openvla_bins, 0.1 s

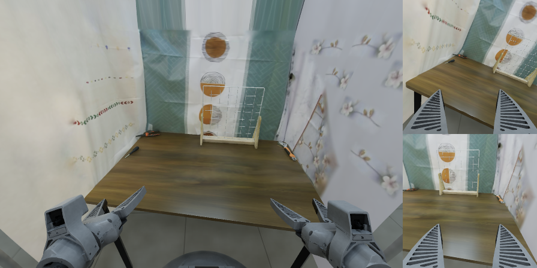R 283 212 498, 0 -12 99, 100 0 0, 119. L -238 193 499, 0 -16 99, 95 -32 -5, 119. Base. Camera 594, 1 -87 -50

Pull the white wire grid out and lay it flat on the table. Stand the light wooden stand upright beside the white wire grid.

128 128 128 128 128 128 251 128 128 128 128 128 128 253 132 129 128
